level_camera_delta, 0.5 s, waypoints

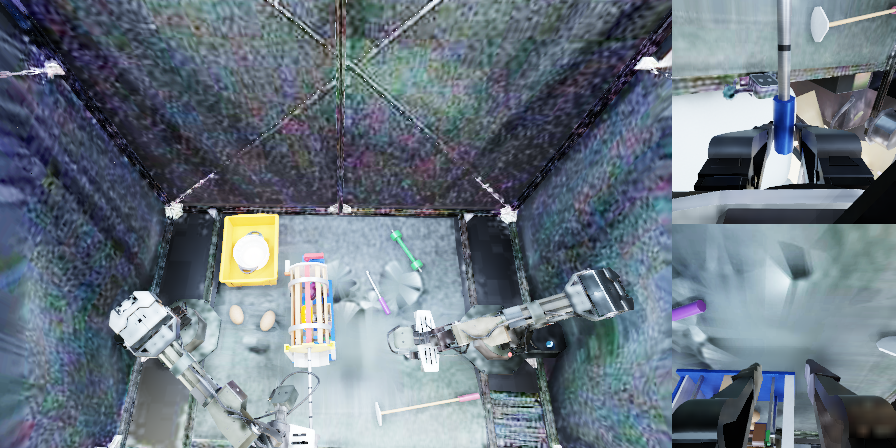R 185 1112 179, -45 89 3, 3 5 -100, 32. L -66 1031 -69, 49 86 -12, 87 -49 4, 18. Camera 1236, -1 89 45, 100 1 0

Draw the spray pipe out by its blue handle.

R515504485508469497499 L500492422498500500482
